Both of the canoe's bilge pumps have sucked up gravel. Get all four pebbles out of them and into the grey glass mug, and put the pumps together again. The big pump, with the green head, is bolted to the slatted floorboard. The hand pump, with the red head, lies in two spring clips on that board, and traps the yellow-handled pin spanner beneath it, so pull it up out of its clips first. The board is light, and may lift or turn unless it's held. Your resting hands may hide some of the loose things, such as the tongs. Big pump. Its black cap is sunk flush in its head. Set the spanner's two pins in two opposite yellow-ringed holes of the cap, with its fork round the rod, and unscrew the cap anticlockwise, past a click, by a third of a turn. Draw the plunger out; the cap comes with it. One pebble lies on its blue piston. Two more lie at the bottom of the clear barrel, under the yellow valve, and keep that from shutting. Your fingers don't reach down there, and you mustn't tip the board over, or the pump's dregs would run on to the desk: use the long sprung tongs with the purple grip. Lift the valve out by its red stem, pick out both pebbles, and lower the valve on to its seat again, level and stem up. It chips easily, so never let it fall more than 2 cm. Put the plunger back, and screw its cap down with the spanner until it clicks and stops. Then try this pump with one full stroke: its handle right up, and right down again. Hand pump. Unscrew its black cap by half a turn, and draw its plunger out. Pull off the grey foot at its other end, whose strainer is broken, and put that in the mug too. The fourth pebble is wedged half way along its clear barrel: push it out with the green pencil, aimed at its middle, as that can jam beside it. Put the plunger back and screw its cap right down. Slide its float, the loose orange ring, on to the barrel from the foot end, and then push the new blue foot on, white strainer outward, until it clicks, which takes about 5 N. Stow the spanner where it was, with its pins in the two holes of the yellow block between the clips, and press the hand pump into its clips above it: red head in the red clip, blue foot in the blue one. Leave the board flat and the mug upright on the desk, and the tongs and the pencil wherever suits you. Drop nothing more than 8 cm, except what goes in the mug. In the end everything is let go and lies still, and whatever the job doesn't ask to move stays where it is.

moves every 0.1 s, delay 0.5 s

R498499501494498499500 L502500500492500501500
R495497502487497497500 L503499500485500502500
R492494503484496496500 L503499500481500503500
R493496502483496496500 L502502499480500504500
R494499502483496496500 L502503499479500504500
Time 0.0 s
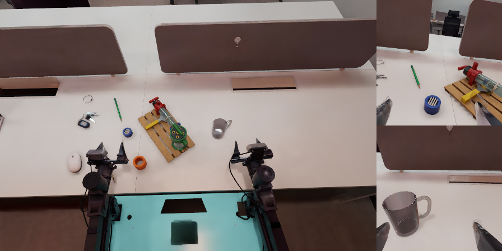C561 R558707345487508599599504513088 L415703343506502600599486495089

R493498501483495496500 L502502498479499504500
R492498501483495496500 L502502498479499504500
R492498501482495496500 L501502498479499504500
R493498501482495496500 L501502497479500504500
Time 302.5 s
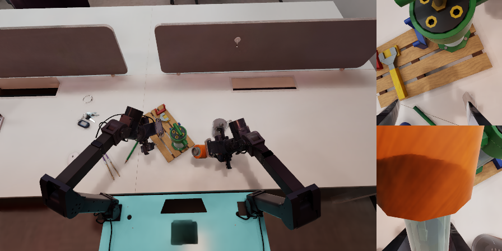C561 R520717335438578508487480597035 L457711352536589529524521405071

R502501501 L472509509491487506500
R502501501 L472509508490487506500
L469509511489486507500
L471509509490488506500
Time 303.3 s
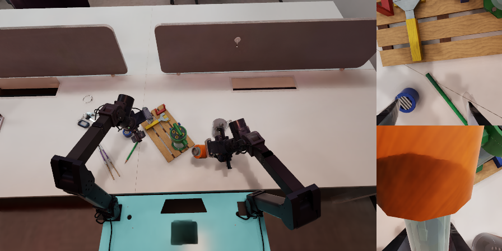C561 R520718335439579509487480597035 L438718364517597519550509414071

L486506498494494503500
L488508498494494503500
L487509499494494503500
L488506499494495503500
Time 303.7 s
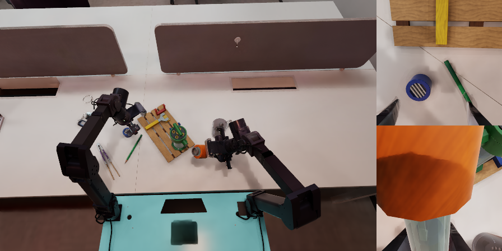C561 R520718335439579509487480597035 L427721369509599511562504421071

L490505498495496503500
L491504497495496503500
L491504496495496502500
L491504496496496502500
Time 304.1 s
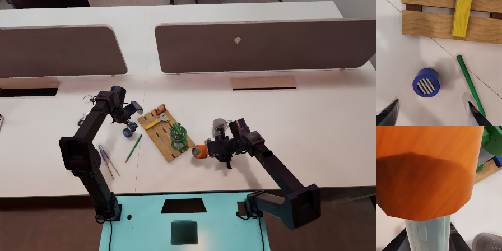C561 R520718335439579509487480597035 L422725372505600506567501426071

L491504496496496502500
L494502496496497502500
L495500495497498502500
L497499494497499501500
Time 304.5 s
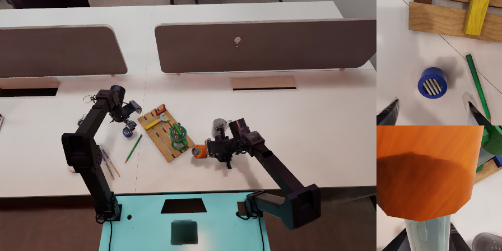C561 R520718335439579509487480597035 L420727373503600504570500429071

L497499493497499501500
L497499493497499501500
L497499493497499501500
L497499493497499501500
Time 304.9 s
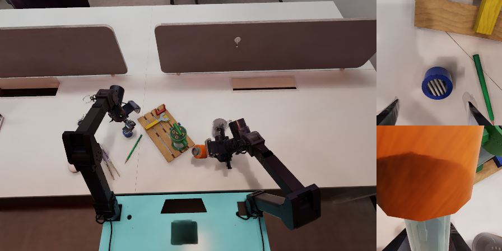C561 R520718335439579509487480597035 L418728374502600503572500430071

L497499493497499501500
L498499495
L499499497
hold
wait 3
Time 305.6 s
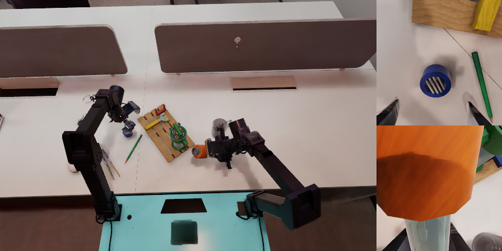C561 R520718335439579509487480597035 L418728372502600500572499430071

hold
hold
L500514500
L500530500
L500539501
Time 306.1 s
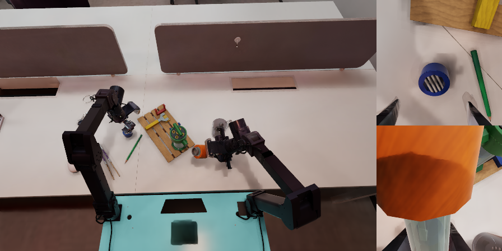C561 R520718335439579509487480597035 L418728372502600500572498431071

L500527503
L500519503
L499517503
L499514501
L500508501
L500504501
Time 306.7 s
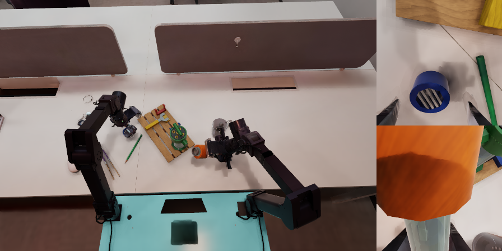C561 R520718335439579509487480597035 L418737371502600499572498431071

L500504500
L500504500499500500460
L500504499499500500460
L500503499499500500460
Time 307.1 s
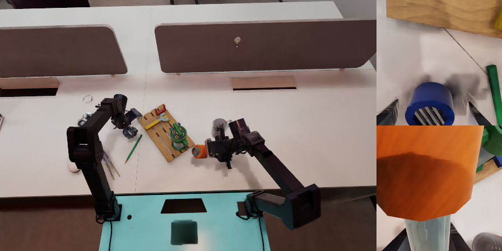C561 R520718335439579509487480597035 L418742372502600500572499431071

L500502500500500500460
L500502499500500500460
L500503499500500500460
L507482495502501498490
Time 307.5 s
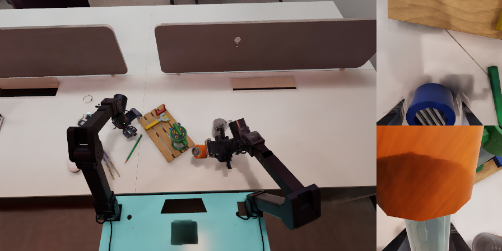C561 R520718335439579509487480597035 L418742372502600500572499431052

L514461491505502496490
L523461485508504493490
L531475482510505491490
L532487481509505490490
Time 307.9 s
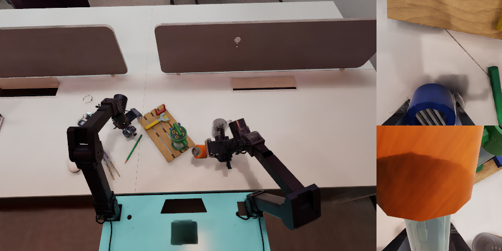C561 R520718335439579509487480597035 L418742372502600500572499431046

L532486484511505489490
L533484485511505488490
L532485486511505489490
L532485486510506488490
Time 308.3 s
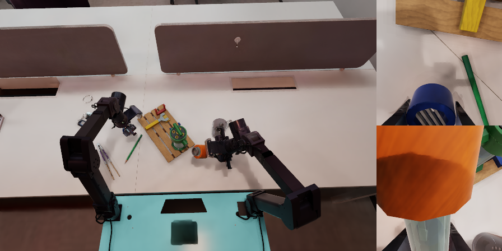C561 R520718335439579509487480597035 L423730368506599508570502429046

L533485485510507488490
L532485486509507488490
L532485485509508488490
L533484485509508487490
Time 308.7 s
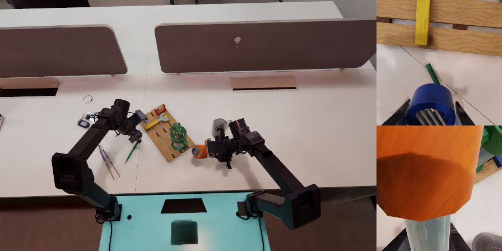C561 R520718335439579509487480597035 L434725361518596520566504425046

L530485486508508488490
L531485486507508487490
L533484484508509486490
L530484486507508487490
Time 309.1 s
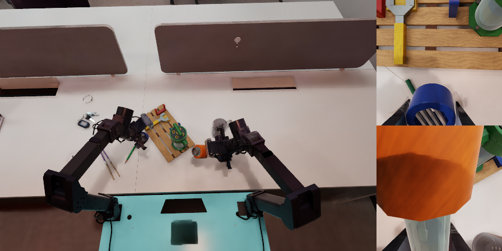C561 R520718335439579509487480597035 L446719355532590529560505420046

L531483486507509487490
L533483485508510487490
L530484486507509488490
L530482485507509487490
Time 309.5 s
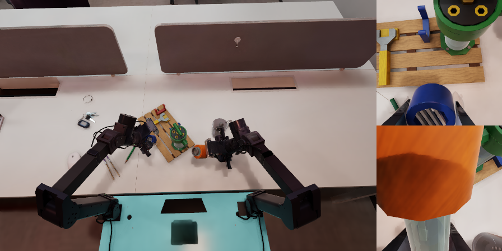C561 R520718335439579509487480597035 L457714349546582534552506415046

L532481483507510486490
L529483486506509487490
L530482485505510487490
L532481483506511486490
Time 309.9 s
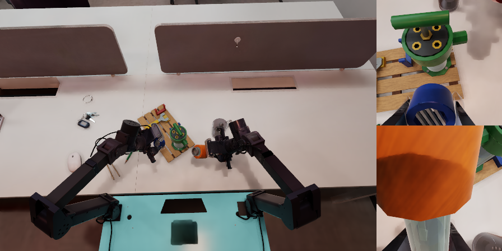C561 R520718335439579509487480597035 L468708342561571535543507410046

L528482485505510487490
L526483487505510488490
L524485488504509489490
L522487489504508490490
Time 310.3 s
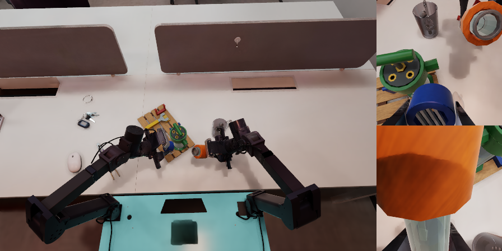C561 R520718335439579509487480597035 L478703336573560532534509406046

L518489491503507491490
L515491493503505493490
L513495496502504495490
L512498499502503496490
